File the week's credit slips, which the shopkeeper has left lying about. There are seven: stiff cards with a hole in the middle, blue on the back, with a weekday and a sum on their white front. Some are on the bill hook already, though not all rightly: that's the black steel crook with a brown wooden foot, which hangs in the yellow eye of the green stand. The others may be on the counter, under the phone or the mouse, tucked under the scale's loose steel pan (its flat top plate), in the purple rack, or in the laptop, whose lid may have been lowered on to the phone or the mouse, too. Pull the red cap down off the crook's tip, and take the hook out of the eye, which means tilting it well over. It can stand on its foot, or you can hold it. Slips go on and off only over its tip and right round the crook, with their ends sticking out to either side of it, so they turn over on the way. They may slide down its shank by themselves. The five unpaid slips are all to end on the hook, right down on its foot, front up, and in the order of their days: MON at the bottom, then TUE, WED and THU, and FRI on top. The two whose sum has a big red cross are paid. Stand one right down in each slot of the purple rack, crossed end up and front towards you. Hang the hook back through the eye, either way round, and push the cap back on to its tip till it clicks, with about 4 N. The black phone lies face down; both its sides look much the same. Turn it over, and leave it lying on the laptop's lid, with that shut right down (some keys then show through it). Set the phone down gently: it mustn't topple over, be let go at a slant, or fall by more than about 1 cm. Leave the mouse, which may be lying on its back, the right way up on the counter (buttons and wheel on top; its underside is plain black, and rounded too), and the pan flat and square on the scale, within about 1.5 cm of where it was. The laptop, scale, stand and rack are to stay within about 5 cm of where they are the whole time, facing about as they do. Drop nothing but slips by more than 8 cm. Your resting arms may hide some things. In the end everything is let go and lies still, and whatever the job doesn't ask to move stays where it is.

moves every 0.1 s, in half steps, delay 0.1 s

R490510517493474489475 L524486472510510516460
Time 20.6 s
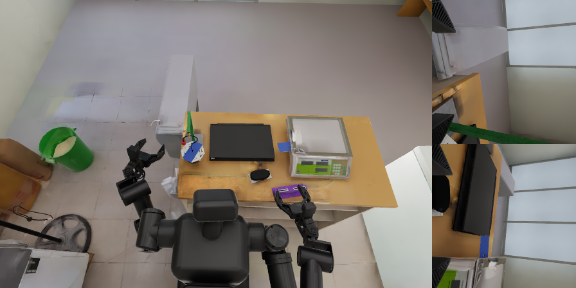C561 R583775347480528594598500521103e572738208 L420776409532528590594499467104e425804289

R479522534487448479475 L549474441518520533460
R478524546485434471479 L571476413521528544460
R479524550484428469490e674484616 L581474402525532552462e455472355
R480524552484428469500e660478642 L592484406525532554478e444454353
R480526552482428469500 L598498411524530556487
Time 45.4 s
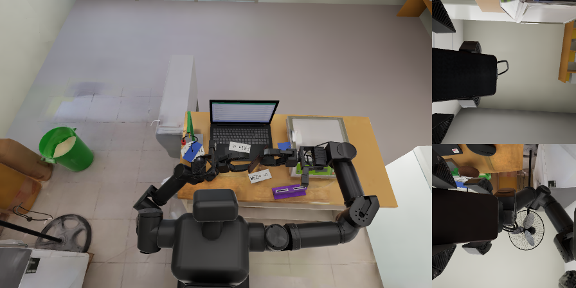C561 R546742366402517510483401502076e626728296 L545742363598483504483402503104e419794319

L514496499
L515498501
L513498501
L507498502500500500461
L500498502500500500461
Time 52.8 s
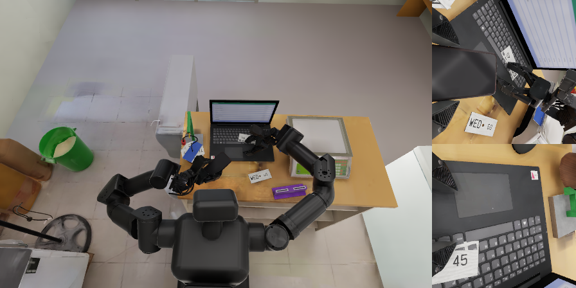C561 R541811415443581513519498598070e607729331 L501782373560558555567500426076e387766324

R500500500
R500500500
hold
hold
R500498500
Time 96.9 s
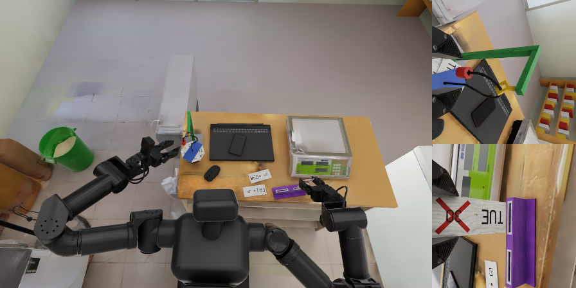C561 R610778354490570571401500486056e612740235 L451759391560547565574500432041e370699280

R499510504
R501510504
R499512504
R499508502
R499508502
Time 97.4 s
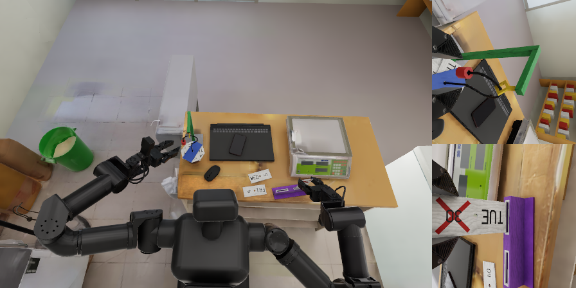C561 R610780355490570571401500486056e612740235 L451759391560547565574500432041e370699280

R500510502
R498514500
R498508500
R498508500
R500510500
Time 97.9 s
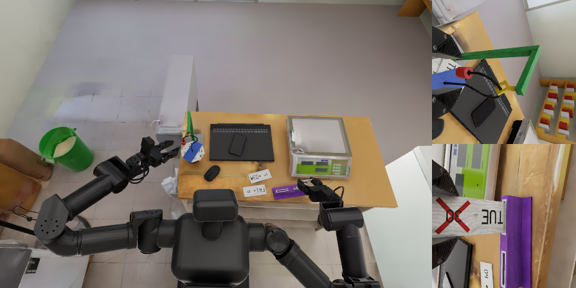C561 R610782355490570571401500486056e612741235 L451759391560547565574500432041e370699280

R500512500
R500508500
R498508499
R498512500
R498514500
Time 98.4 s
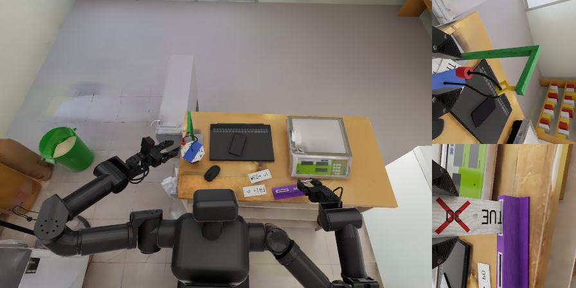C561 R611785355490570571401500486056e611742234 L451759391560547565574500432041e370699280

R498508500
R498508500
R500510500
R498512499
R498508500
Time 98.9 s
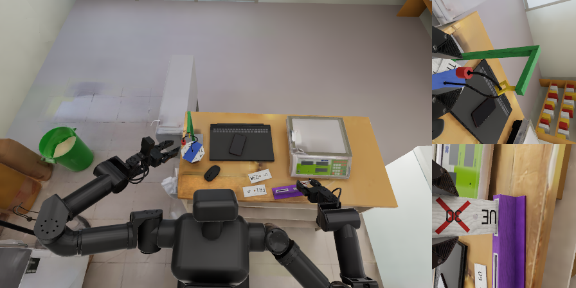C561 R611787355490570571401500486056e611742234 L451759391560547565574500432041e370699280

R498508500
R500510500
R500512500
R498508500
R498508499
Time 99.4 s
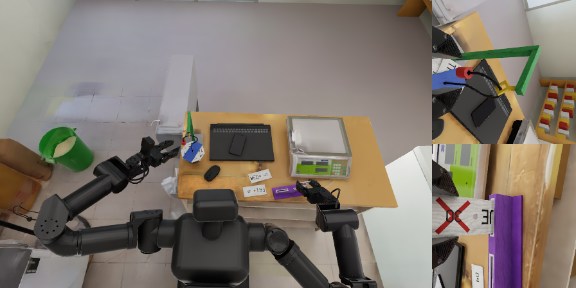C561 R611789355490570571401500486056e610743233 L451759391560547565574500432041e370699280

R500512500
R500514500
R498508499
R498506499
R498506499
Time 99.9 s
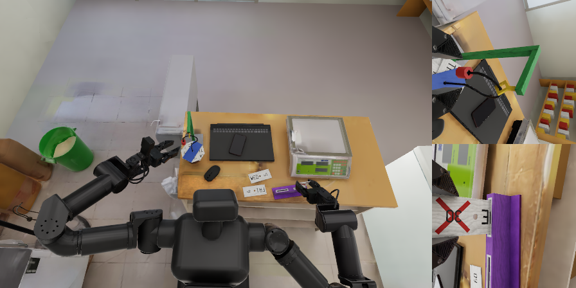C561 R611791355490570571401500486056e610743233 L451759391560547565574500432041e370699280

R498506499
R498506499
R498506499
R498506499
R497506497
R497506497
R498506499498502500514
R500506498498502500514
R498504499500500500511
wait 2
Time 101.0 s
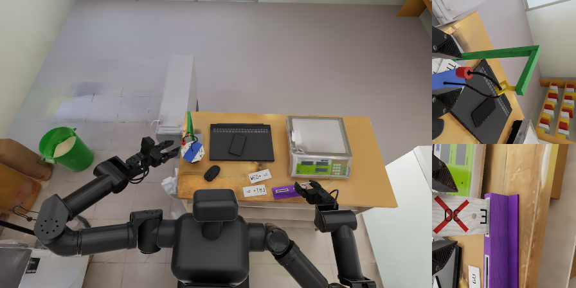C561 R611791355491570571401500487068e609743232 L451759391560547565574500432041e370699280

hold
hold
R502474475499500502500
R504448450
R506444464495518520472
R499466486494520524472
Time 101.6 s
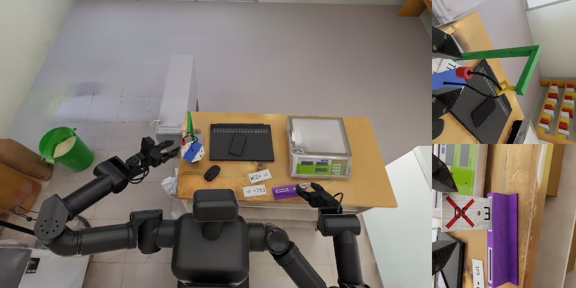C561 R609786349489571570401495489065e607742230 L451759391560547565574500432041e370699280

R498462499492526533479
R484460500484540553493
R487460505480548562500e514414509
R485468506479550565500
R488478501478548561500
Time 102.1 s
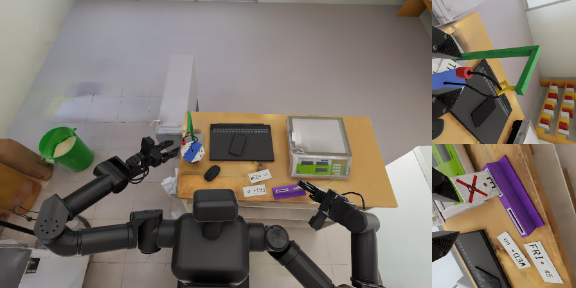C561 R604774349478570568415452522042e610730232 L451759391560547565574500432041e370699280

R482476502478546561500
R484476502478546561500
R482476502480544560500
R478476501480546560500
R470478503478546563500
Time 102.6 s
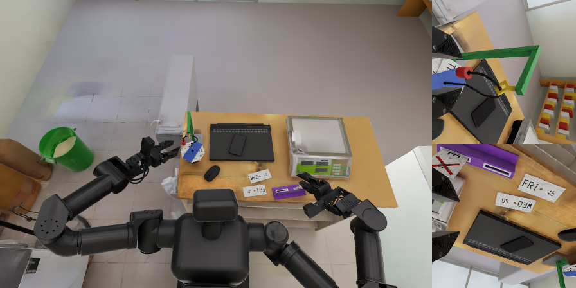C561 R598765352466565568472424558042e607716230 L451759391560547565574500432041e370699280

R462478503480544562500
R443484510480544560500
R427486514480544560500
R396494521483538558500
R377504528484534551500
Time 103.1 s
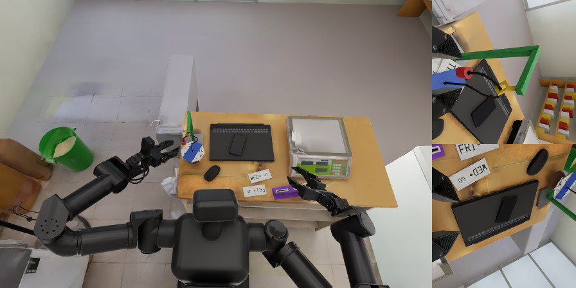C561 R584758356461554575543439567042e601707227 L451759391560547565574500432041e370699280

R363516529487522538500
R361524529490514525500
R359528530493510520500
R357528528494506516500
R354528527494504516500
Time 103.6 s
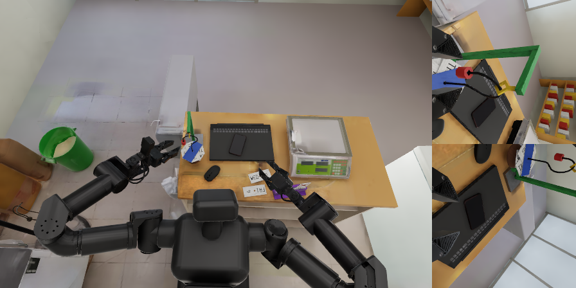C561 R553762366464549579573462557042e610706242 L451759391560547565574500432041e370699280

R352526527496502517500
R350524528495502520500
R351522530493506522500
R347518533495506524500e427708744
R341522532494506524500e383672703
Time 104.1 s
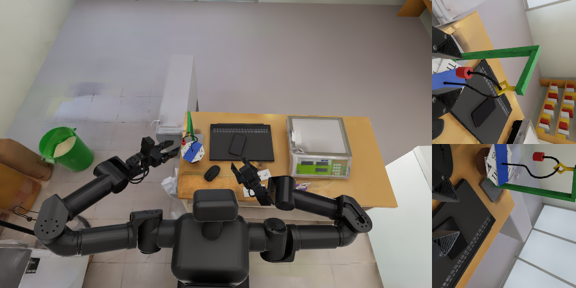C561 R521769375466546582584475549042e623736297 L451759391560547565574500432041e370699280

R346528527491506523500
R357528528493508520500
R359530528493508520500
R363532527492508518500e368554565
R390528520493508514500e396530546
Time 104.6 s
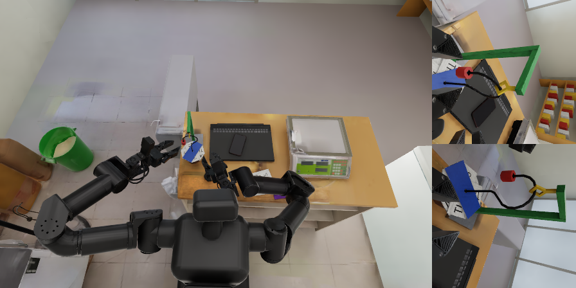C561 R486774385465543583591494541042e592767331 L451759391560547565574500432041e370699280

R415520516494506510500
R457510510497502505500
R486504501
hold
hold
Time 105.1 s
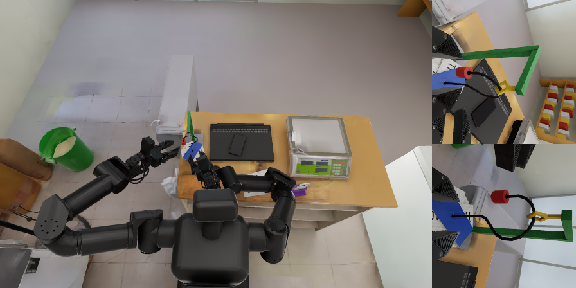C561 R472777388466543583592500538042e577771337 L451759391560547565574500432041e370699280

R489514523 L512512514
R479522542 L523522525
R482520537 L524522523
R485514530 L521516518
R486514528 L518514516
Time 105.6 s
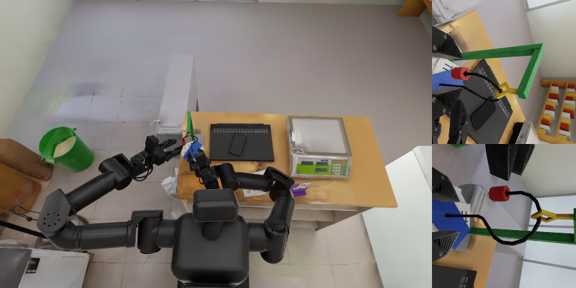C561 R469781394466543583592500538042e575771338 L454762395559547565574501433041e368705286

R489512523 L516512515
R491506514 L511508512
R493504512 L509506510
R493504512 L509506510
R493504512 L508504508
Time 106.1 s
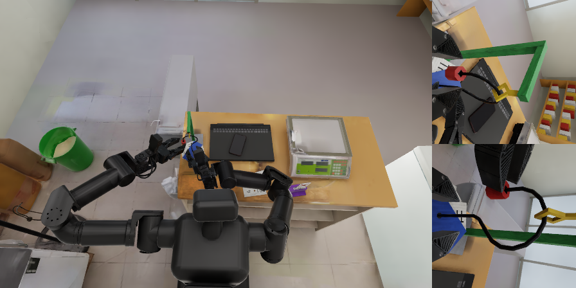C561 R467783399466543583592500538042e573771338 L457765398559547565574501432041e366712292

R492504510 L508504506
R494504510 L506504509
R494504510 L506504509
R494502510 L506504507
R495500505500500502460 L503502503500500500468
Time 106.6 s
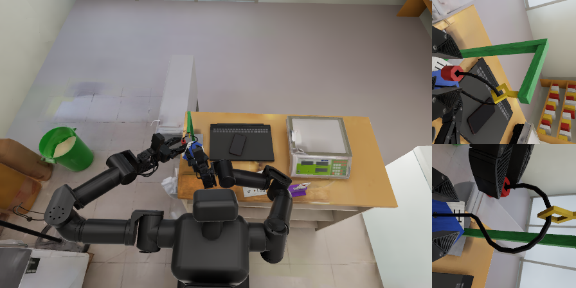C561 R466785401466543583592500538042e572771339 L459766400559547565574500432041e365717294

R496498501500500502460 L500500502500498500468
R498500499499498502470 L501498504500498500477
R498502499498498500489 L502500501500500498488
L500498500500500498488
L500500500500500500488
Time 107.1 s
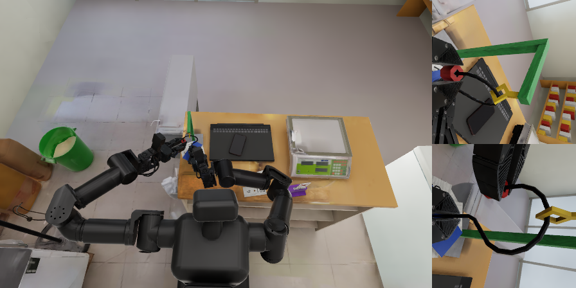C561 R466784402465543583592501539005e572771339 L459766400559547565574500433022e365719295

hold
hold
hold
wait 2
L500508500
L500518500
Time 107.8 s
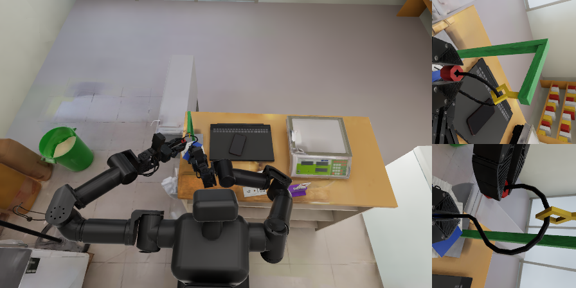C561 R466784402465543583592501539005e572771339 L459766400559547566574501433022e365719295

L500524498
L500522498
L498516500
L500514500
L499514502
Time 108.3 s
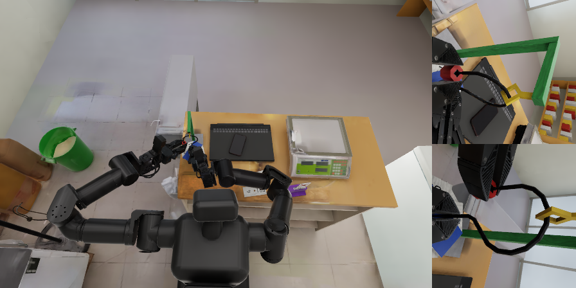C561 R466784402465543583592501539005e572771339 L459771400559547565574501433022e365721296

L498516500
L498512500
L498506500
hold
hold
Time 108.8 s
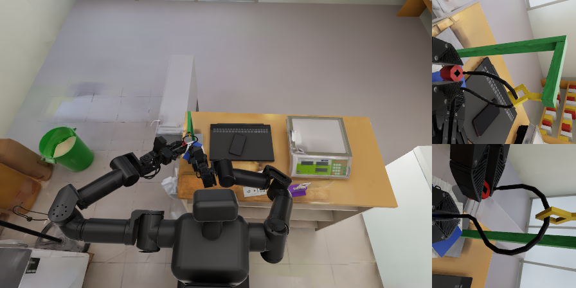C561 R466784402465543583592501539005e572771339 L459773400559547565574500433022e365721295

hold
L475502471
L450504440
L456544410498494507490
L483564397499488504490
L516586397496486499490
L528600413494484499490
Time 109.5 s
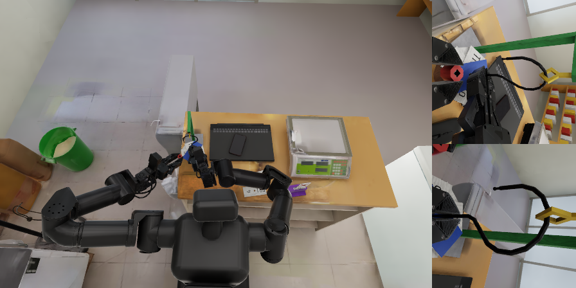C561 R466784402465543583592501539005e572771339 L454781382555546569577503437022e368706288

L543612457493484496490
L549616498495484495490
L537596510497490495490
L523576503499498494490
R495494487490498509496 L506556501
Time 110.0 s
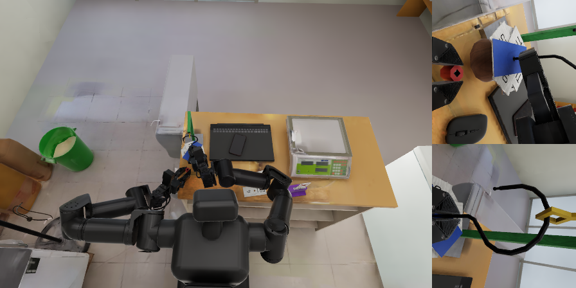C561 R466784402465543583592501539005e572771339 L461806377547547575584501446022e364734293

R490488476478496518496 L503542497
R485484481482500529496 L503518497
R484482494490506535496 L500508498
R483482496492506537496 L500500500500500498519
R482478500496508536496e502528475 L500500500500500498519
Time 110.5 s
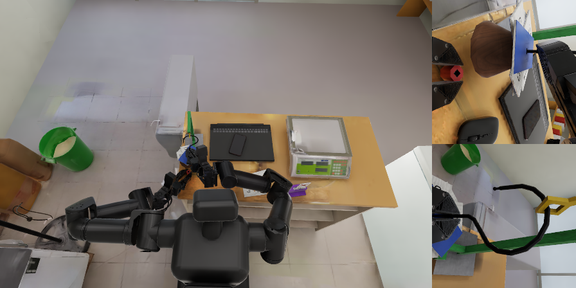C561 R461783397454546576589526538005e573776335 L462813377547547575584501446023e365741294

R482476502497508538496 L500502498498500500516
R482478500497506538496 L500502498498500500506
R482476502497508538496
R483470504499510537496
R483468504499508537496
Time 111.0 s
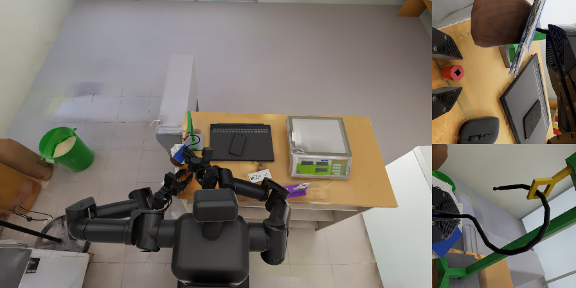C561 R455779397446532577577555532005e571784327 L462813376547548574584500446039e365740293

R485468506497508538496e480524478
R490466509499510537496e479520480 L490476484
R489464507501508537496 L480454468
R506460507499506529496 L474456459
R526456512499506523496 L475466463
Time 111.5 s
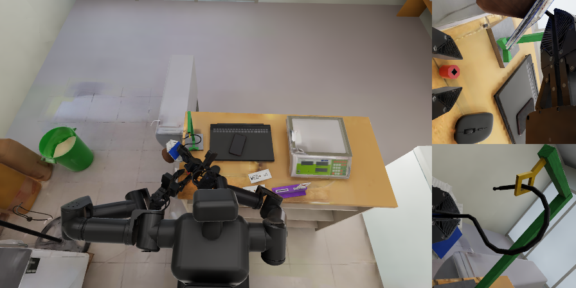C561 R451772397442516580558577526005e566790321 L460806373548546575584499446039e364733293

R543448516502506516496 L484484477
R551450514502504510496 L492500492
R557456497504504507496e548484505 L497504497
R561460479503504505496e554486495
R563474462512486499496
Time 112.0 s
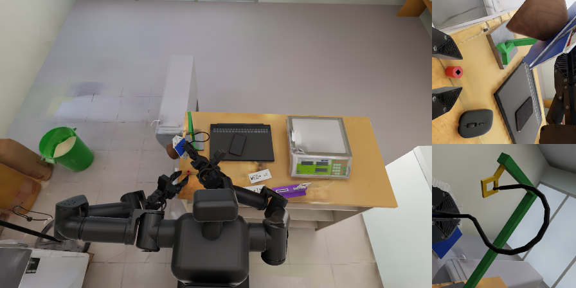C561 R461765397443512581550583523005e574789319 L457803369547547574584500446039e364723292

R570482456521470495496
R581494478528466487496
R577492494533460484496
R577488504535458483496
R579488510535460483496
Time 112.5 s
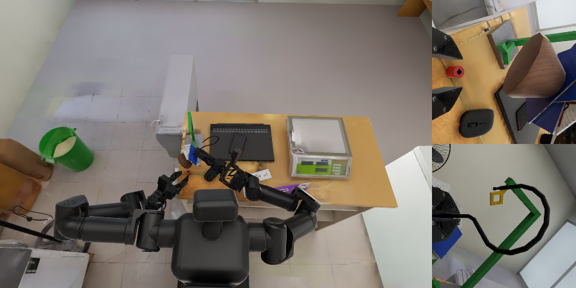C561 R475764387419503558542572555005e603773312 L457803369547547574584500446039e364723292

R574488509535460483496
R572490509533460484496
R571490512533458484496
R570490510535458483496e510450522
R568488510536460485496e501460529
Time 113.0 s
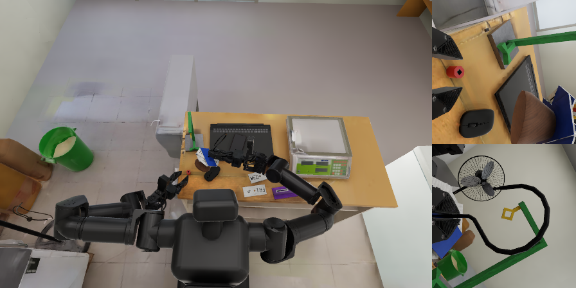C561 R492766385402504519519549585005e615756311 L457803369547547574584500446039e364723292

R565492507533458484496
R560496502533456484496
R555498497534456486496
R548512484532456486496
R541524476532456486496
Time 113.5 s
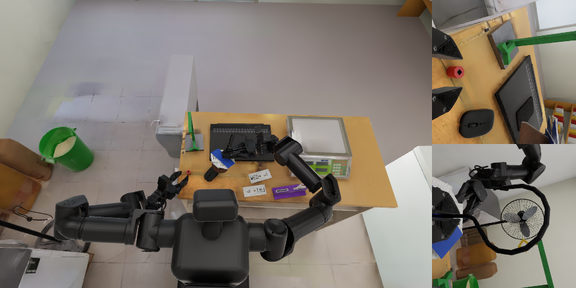C561 R508768381404518480484523596005e612750320 L457803369547547574584500446039e364723292

R534540461532456488496
R527552450532456488496
R520562448528460487496
R515562453524464490496
R508558473513480495496
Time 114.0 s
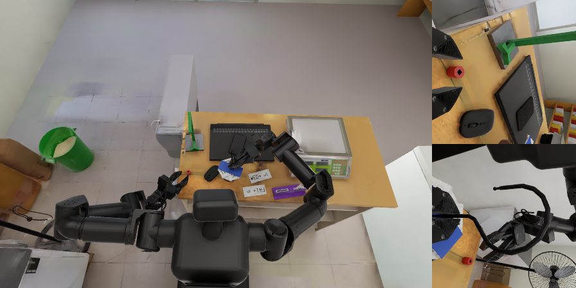C561 R517783369422538451448503585005e608752325 L457803369547547574584500446039e364723292

R501556494504494499496e491508506
R500532500e497500505
R499506502
R498490507
R497492505
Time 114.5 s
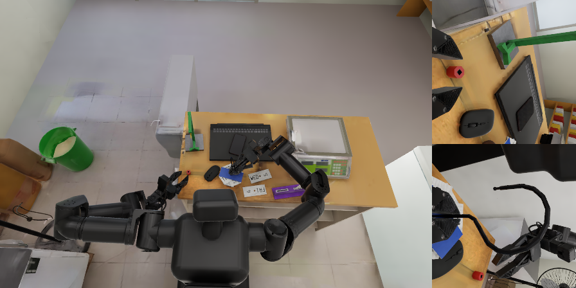C561 R518792366425541447443502582005e606754326 L457803369547547574584500446039e364723292

R499492504
R499492504
R499494504
R499494502
R499494502
R499494502
R499494502
R499494502
R501496504
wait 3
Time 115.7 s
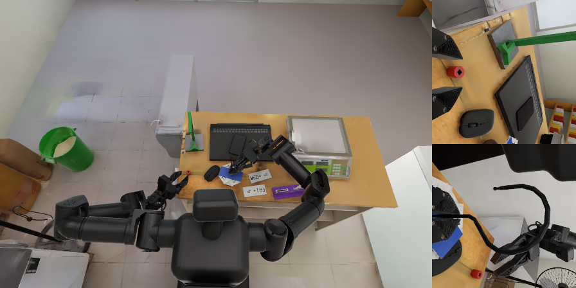C561 R517791366425541448443501582005e606754326 L457803369547547574584500446039e364723292

R500504500
R500510500
R500510500
R500512498
R500514498
R500512498
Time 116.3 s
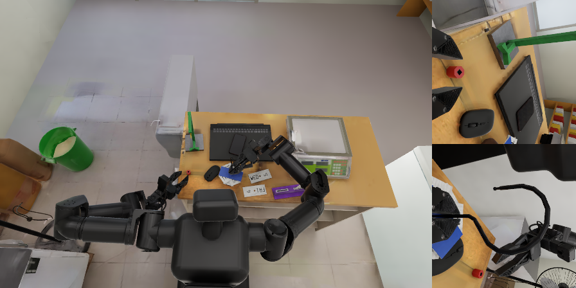C561 R518793367425541448443500582005e606754326 L457803369547547574584500446039e364723292

R500514498
R500500500
R500500500500500500496
hold
hold
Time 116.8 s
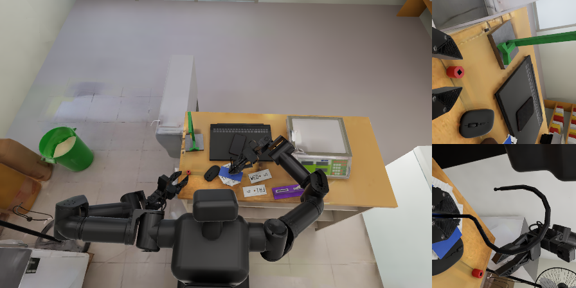C561 R517793367425541448443499582005e605754327 L457803369547547574584500446039e364723292

hold
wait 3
R500502500500500500536
R500502500500500500536
R500502500500500500529
R500502498500500500512
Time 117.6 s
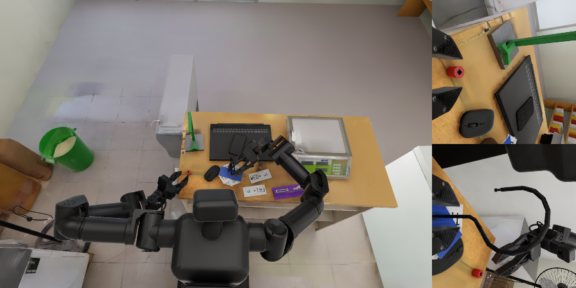C561 R518793367425541448443499582033e605755326 L457803369547547574584500446039e364723292

hold
hold
hold
hold
R525488517 L536494506502528493540
R549474533 L574486509505556488540
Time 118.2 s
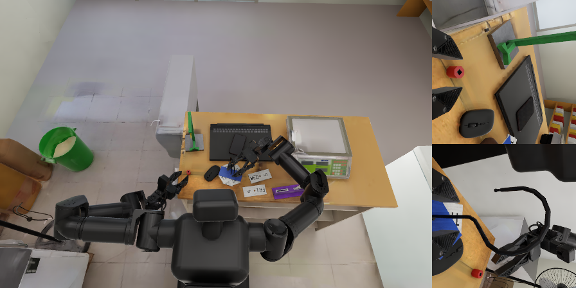C561 R518793367425541448442499582040e607754324 L459803369551547572582499442044e364725292

R546464512500526502540 L584480523509568486536
R535464473501550504540 L592474525510574481518
R532478428499562502540 L594472531510574481507
R513486408499566502536 L598468532510574481500
R509504411497566503525 L604462537511572477500
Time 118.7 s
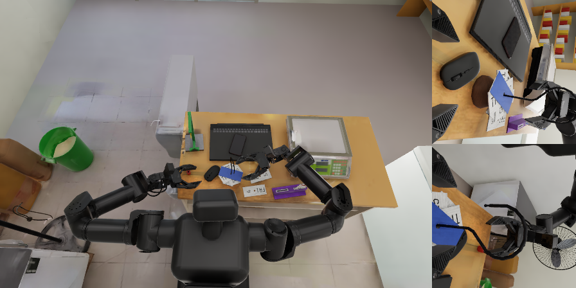C561 R526785364410539481478496597084e621743304 L482802369591536522526493404085e368745299

R508518424495568505514 L607458536510574475500
R509544451493568506505 L596462530509562479500
R507562471493568506500 L583466527508552484500e624572604
R507578494494570508500 L547476517506528490500e576538558
R508590506494570508500 L524480515502506493500
